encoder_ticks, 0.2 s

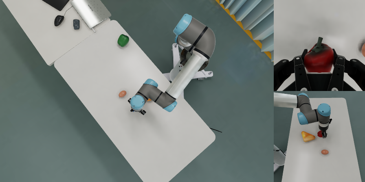R joints 136 -110 -89 -68 90 6, 532 354 69, 0 0 -100, 63 -77 0, 55. Camera 563 480 1413, -4 -18 -98, -99 14 1
3590,795,1034,1270,3075,2114,55

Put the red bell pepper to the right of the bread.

3556,865,1000,1234,3077,2080,15
